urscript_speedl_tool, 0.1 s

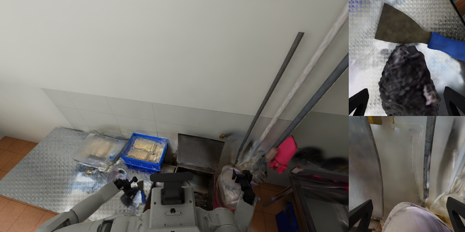R 474 1121 489, 10 27 96, 99 1 -11, 89. L -416 1334 430, 20 97 14, 64 -2 -77, 89. Camera 1424, -2 71 70, 100 3 0

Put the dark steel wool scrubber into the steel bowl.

speedl(in_tool([0.000, 0.000, 0.000, 0.00, 0.00, 0.00]), a=5) # right
rq_move(0) # right
speedl(in_tool([-0.008, 0.017, 0.014, 0.00, 0.00, 0.00]), a=5) # left
rq_move(0) # left
